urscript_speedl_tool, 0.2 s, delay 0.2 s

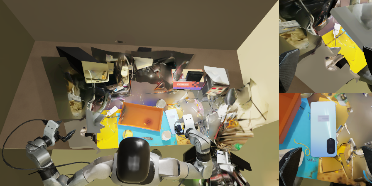R 252 989 231, -12 82 56, 98 0 21, 82. L -351 852 191, 45 58 68, 85 -5 -53, 82. Camera 1113, 0 92 40, 100 0 0

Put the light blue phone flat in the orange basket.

speedl(in_tool([0.008, -0.005, 0.052, 0.01, -0.30, -0.02]), a=5) # right
rq_move(0) # right
speedl(in_tool([0.000, 0.000, 0.000, 0.00, 0.00, 0.00]), a=5) # left
rq_move(0) # left
